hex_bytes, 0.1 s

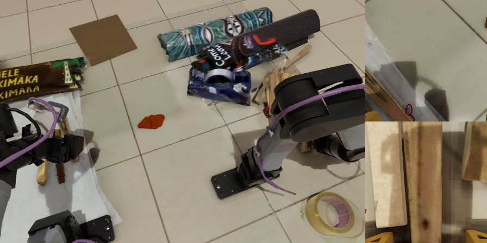R 441 682 325, 20 81 54, 93 0 -36, 41. L -303 539 271, 18 74 65, 96 1 -27, 65. Camera 697, -1 86 50, 100 1 0

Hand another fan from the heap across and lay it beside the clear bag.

7FF8008078008008008D58008008008008008004A0
